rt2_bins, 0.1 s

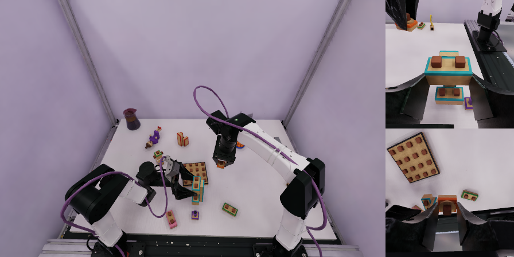R 295 -95 195, 28 -1 -96, -24 -97 -6, 30. L 208 14 152, -7 -99 8, -99 8 7, 63. Camera -126 16 825, 70 2 -71, 2 -100 -1

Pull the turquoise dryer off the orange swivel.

0 131 135 116 128 129 136 255 126 139 130 129 129 137 189
